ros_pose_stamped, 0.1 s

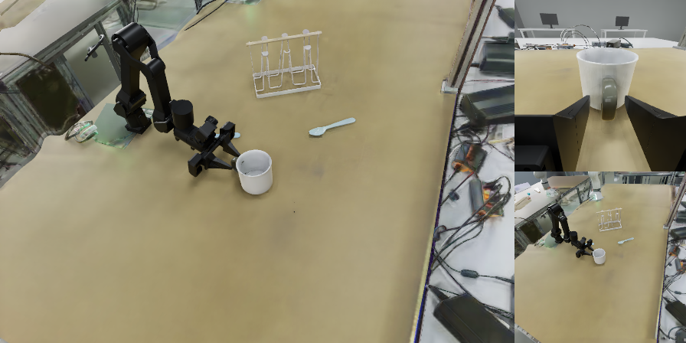R 398 -67 51, 96 -16 -23, -16 -99 0, 40. Camera 799 -608 766, -34 56 -76, 91 41 -10
pose: {position: {x: 0.3980, y: -0.0667, z: 0.0508}, orientation: {x: 0.783, y: -0.064, z: 0.617, w: 0.051}}
gripper: {position: 0.0402}

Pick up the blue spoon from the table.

pose: {position: {x: 0.3937, y: -0.0661, z: 0.0608}, orientation: {x: 0.790, y: -0.064, z: 0.607, w: 0.051}}
gripper: {position: 0.0398}
